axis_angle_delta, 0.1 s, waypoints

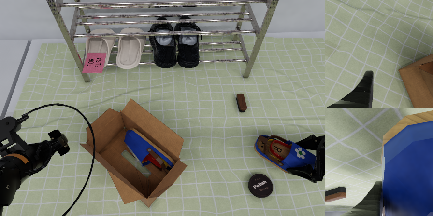R 264 -351 77, 27 61 -75, -85 52 11, 87. L 249 323 234, 62 6 -78, 39 -89 24, 95. Camera 6 50 777, 54 -2 -84, -3 -100 0

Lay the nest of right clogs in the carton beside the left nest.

right position: 1.5 4.6 2.8; rotation: 0.89 0.20 -0.41 6.1; gripper: 4.6
left position: 0.8 -4.6 1.4; rotation: -0.92 -0.01 -0.40 3.0; gripper: 9.6
